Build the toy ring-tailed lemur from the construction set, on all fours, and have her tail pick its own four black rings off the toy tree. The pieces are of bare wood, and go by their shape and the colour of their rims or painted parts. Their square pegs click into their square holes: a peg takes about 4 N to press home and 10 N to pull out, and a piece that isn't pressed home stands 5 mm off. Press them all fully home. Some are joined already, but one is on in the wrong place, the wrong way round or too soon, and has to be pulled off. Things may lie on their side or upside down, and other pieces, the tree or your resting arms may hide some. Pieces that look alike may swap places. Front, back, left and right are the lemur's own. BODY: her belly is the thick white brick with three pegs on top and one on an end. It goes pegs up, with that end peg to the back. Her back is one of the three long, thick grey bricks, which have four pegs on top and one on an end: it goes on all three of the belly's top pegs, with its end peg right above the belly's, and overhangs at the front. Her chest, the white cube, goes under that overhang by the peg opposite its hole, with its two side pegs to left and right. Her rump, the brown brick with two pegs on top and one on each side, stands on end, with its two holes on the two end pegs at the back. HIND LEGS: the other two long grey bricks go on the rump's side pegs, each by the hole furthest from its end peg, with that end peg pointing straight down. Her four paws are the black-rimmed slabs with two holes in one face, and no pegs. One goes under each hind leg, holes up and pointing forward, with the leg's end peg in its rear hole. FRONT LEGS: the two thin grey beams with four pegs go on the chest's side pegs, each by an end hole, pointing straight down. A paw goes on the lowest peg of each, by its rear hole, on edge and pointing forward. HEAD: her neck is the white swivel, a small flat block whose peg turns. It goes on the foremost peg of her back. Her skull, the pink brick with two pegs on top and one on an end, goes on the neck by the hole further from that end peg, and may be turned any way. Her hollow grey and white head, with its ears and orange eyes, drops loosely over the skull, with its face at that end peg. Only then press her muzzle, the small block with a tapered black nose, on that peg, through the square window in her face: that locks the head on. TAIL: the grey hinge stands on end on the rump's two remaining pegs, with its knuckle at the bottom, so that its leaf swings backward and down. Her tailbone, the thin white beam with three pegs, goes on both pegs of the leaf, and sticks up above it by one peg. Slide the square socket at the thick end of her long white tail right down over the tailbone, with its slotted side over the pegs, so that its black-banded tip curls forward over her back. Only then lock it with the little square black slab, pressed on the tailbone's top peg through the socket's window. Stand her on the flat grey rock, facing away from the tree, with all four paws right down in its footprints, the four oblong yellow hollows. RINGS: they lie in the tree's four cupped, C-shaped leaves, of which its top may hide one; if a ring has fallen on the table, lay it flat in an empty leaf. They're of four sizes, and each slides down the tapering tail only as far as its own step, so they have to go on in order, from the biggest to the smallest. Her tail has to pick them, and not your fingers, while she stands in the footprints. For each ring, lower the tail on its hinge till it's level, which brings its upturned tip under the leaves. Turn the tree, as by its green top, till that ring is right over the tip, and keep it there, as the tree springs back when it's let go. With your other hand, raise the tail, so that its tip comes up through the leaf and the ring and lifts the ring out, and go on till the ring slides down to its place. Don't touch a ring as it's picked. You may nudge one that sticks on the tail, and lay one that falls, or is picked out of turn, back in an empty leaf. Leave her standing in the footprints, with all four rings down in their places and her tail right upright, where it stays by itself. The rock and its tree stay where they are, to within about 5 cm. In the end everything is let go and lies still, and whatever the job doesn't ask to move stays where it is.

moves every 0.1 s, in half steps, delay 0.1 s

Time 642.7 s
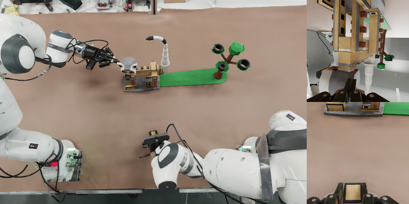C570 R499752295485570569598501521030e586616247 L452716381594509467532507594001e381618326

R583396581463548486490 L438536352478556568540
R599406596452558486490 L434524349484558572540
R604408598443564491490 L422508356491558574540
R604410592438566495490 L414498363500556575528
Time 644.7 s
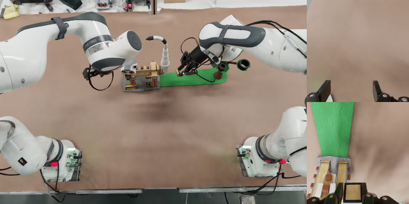C570 R535717370442580484521495402030e615598291 L432694350440579509572549550066e387594277

R459498562506520521490 L694452553560546491500
R442496538507510512490 L703466547555544488500
R445494524507502508490 L713478535550542486500
R454492521506500506490 L722484525547542483500
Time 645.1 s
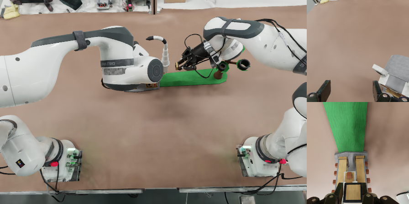C570 R533718377433574492509497400030e610600293 L458684356450572548585531542066e391595275

R471490521506500506490 L725482510544540480500
R480488522506500506490 L725478497540540477500
R484488521505500507490 L716476485537538474500
R483486519505500507490 L707474478535538472500
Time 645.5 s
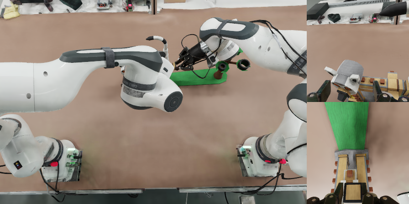C570 R530719378433574492509498400030e608601293 L487681356469561573595516527066e400598278

R485488518505500507490 L672488493528530477500
R485488518505500507490 L640502511522524479500
R485488518505500507490 L595524544513516484500
R485488518505500507490 L563542568506510487500
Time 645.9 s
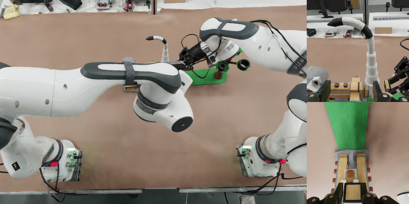C570 R530719378433574492509498400030e608601293 L509678354487551585599504512066e407601281

R485488518505500507490 L542544574501506491500
R488490515506498504490 L530540572499502492500
R493494511 L529526551501502491500
R496498506 L531516531501502491500
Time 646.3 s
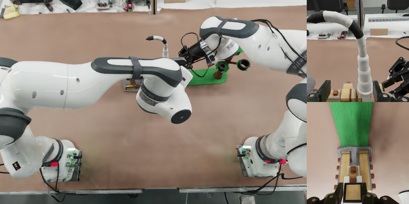C570 R528717379431573493509499400030e608601293 L511684364489550586599503510066e411603285

R496500501 L533508514501504491500
L534502507501504491500
L532500505501504491500
L532500505501504491500
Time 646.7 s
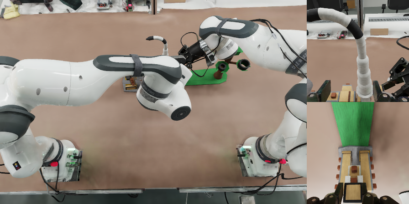C570 R528717380432573494509500400030e607601293 L511685366489550586599503511066e411604286

L530502506502504493500
L530502506502504493500
L530502506502504493500
L529502504502502493500
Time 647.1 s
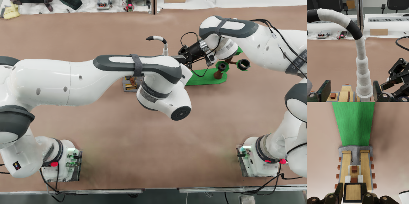C570 R528717380431572494510500400030e607601293 L512685366490550586599503510066e411604286

L529502504502502493500
L525504504500502494500
L522504503500502494500
L522504503500502494500
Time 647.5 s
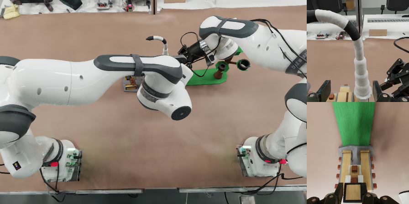C570 R528717380431572494510500400030e607601293 L513685366490550586599502510066e412604286

L520504503500502494500
L520504503
L520504503
L520504503
L520504503
L516504503
L511504502
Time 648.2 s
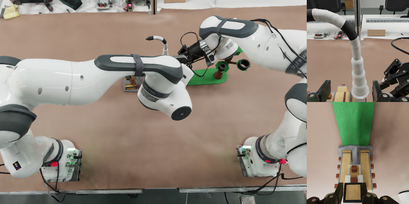C570 R528717380431572493510500400030e607601293 L514685367492550586600500509066e412604286

L505502502
hold
hold
hold
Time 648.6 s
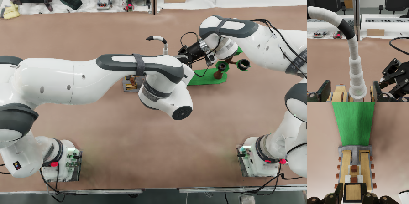C570 R528717380431572493510500400030e607601293 L515686367492550586600500509066e413605287

hold
L499512522
L497526544501500502500
L495526540
L496532546
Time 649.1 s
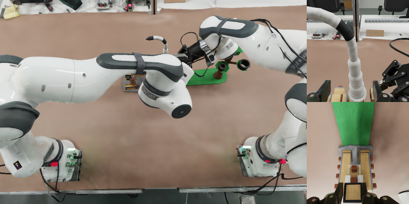C570 R528717380431572493510500400030e607601293 L515687370493550586600500509066e413605288

L497530544
L498526541
L498518530501500502500
L499514526
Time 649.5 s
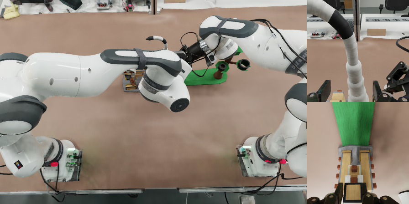C570 R528717380431572493510500400030e607601293 L514692376492550586600500509066e415607291

L500510523
L499508522
L499508522
L500506517
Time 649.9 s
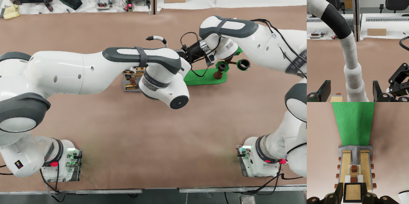C570 R528717380431572493510500400030e607601293 L514693379492550586600501509066e415608293

L500508517
L500508517
L499508515
L498506513
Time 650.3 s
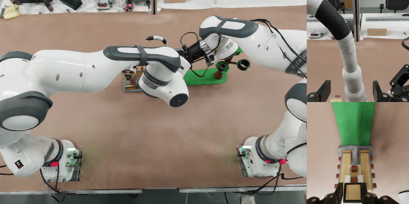C570 R528717380431572493510500400030e607601293 L514695381492550586600501509066e416609294

L500504511
L501502508
L500500506
L499500504
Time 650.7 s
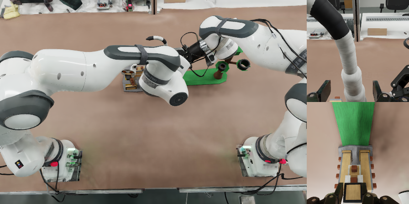C570 R528717380431572493510500400030e607601293 L514695383492550586600501509066e416610295

L499500504
hold
hold
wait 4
L503498497
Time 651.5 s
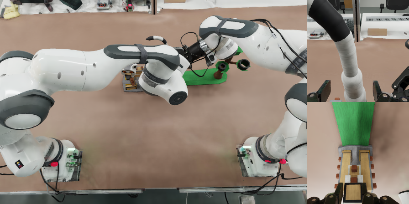C570 R528717380431572493510500400030e607601293 L513695384492550586600501509066e416610295

L503498497
L506498498501500502475
L506498500501500502475
L504498501501500502475
L502498499501500502490
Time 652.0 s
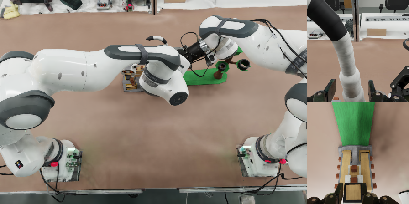C570 R528717380431572493510500400030e607601293 L514695383492550586600501509046e416610295

hold
hold
hold
L500498500501500502460
L500498500501500502460
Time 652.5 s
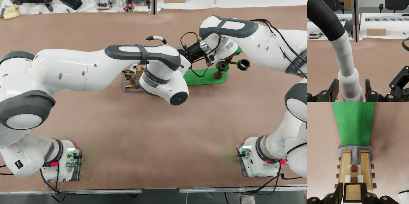C570 R528717380431572493510500400030e607601293 L514695383492550586600501509041e417610295

L500498500501500502460
L498498501501500502472
L498498501501500502472
L498498501501500502472
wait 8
L497506499
L497512499498498501490
L499514496
L499514496
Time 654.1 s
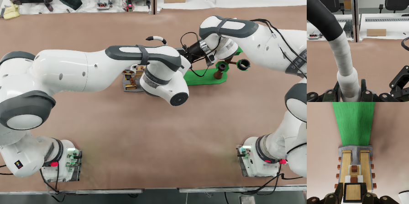C570 R528717380431572493510500400030e607601293 L514695383492549587600501509029e417610295

L499514498
L499514498
L499514498
L499514498
L499514498
L499514498
L497514499
R496502501499500504490 L497514497
R492506501499500509490 L497514497
R490510502500500513490 L497514497
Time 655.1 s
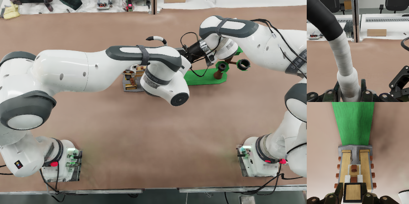C570 R527717380430571493510500400030e607601293 L515695383492549587600501509029e417610295

R491514503500500513490 L497514497
R494512502501500508490 L497514497
R498508501 L497514497
R498504501 L497514497
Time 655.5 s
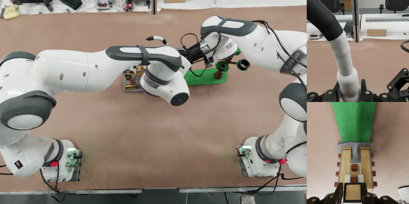C570 R526719380427568493510501400030e605602294 L515695383492549587600501509029e417610295

L497514497
L497514497
L497514497
L497514497
L497514497
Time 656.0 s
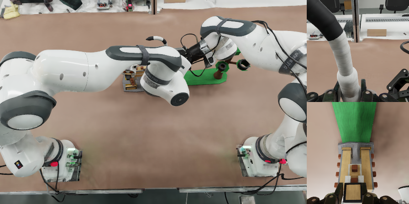C570 R526719380426567493510501400030e605603294 L515695383492549587600501509029e417610295

L497514497
L497514497
L497514497
L497514497
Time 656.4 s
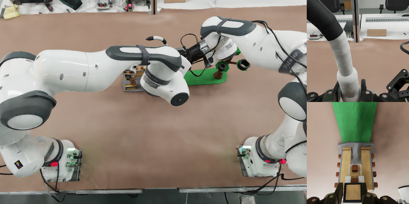C570 R526719380426567493510501400030e605603295 L515695383492549587600501509029e417610295

R493498498 L497514497
R489498498499500503490 L497514497
R490498497 L497514497
R495500498 L497514497
L497514497
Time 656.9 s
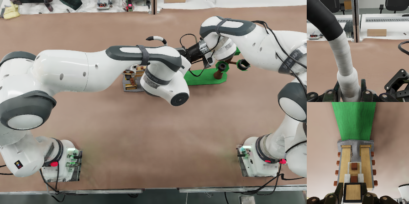C570 R525719380425566493510501400030e605603295 L515695383492549587600501509029e417610295

L497514497
L497514497
L497514497
L497514497
L497514497
R498500501 L497514497
R496498501 L497514497
L497514497
L497514497
L497514497
L497514497
L497514497
L497514497
L497514497
L497514497
L497514497
R497500499 L497514497
R496500499 L497514497
R495500498 L497514497
R493500498 L497514497
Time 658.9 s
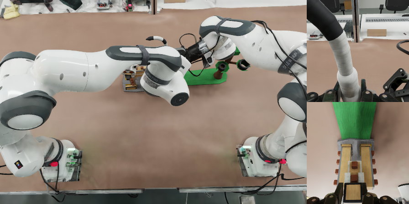C570 R524718380425566493510501401030e604603295 L515695383492549587600501509029e417610295

R493500498 L497514497
R493500498 L499514496
R493500498 L499514496
R496500499 L497514497
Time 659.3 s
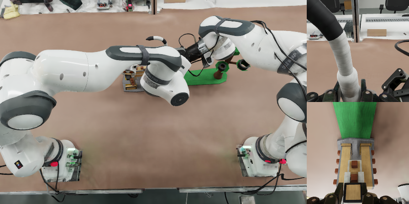C570 R523718380425566493511501401030e604603295 L515695383492549587600501509029e417610295

L497514497
L497514497
L499514496
L497514497
L497514497
L499514496
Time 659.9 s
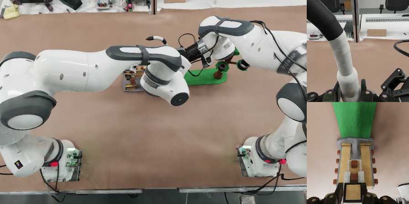C570 R523718380425566493510501401030e604603295 L515695383492549587600501509029e417610295

L499514496
L499514496
L497514497
R490498497 L499514496
R483496495 L499514496
R482496496 L499514496
R479494495501500502490 L499514496
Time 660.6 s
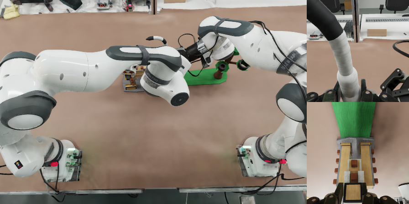C570 R522718380425566493510500400030e604603294 L514695383491549587600502509029e417610295

R476492492 L499514496
R473490491499498504490 L499514496
R469488490 L499514496
R465486487 L499514496
R463484486500498506490 L499514496
R464484488498498507490 L501514496
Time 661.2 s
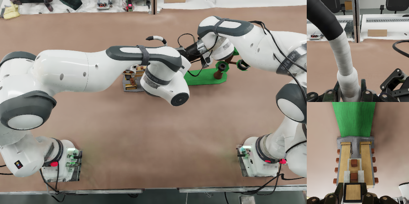C570 R522718380425566493509500400030e603603294 L514695383491549587600502509029e417610295

R465486487499498504490 L501514497
R467486486 L503516497495500498490
R470486488 L503516497495500498490
R470486488 L503516497495500498490
R470486488 L503516497495500498490
R470486488 L503516497495500498490
R470488488 L503516497495500498490
R470488488 L503516497495500498490
R470488488 L503516497495500498490
R470488488 L503516497495500498490
R472488487 L503516497495500498490
R467484484498496505490 L503516497495502498490
R462482484498496507490 L503516497495502498490
R462482484498496507490 L503516497494502496490
R462482484498496507490 L503516497494500496490
R462482484498496507490 L503516497494502496490
R462482484498496507490 L503516497494502496490
R462482484498496507490 L503516497494502496490
R462482484498496507490 L503516497494502496490
R462482484498496507490 L503516497494502496490
R462482484498496507490 L503516497494502496490
R462482484498496507490 L503516497494502496490
R462482484498496507490 L503516497494502496490
R462482484498496507490 L503516497494502496490
R462482484498496507490 L503516497494502496490
R457480482498496507490 L503516497494502496490
R452476479499494509490 L503516497494502496490
R452476479499494509490 L503516497494502496490
R452476479499494509490 L504516494494502496490
R452476479499494509490 L504516494494502496490
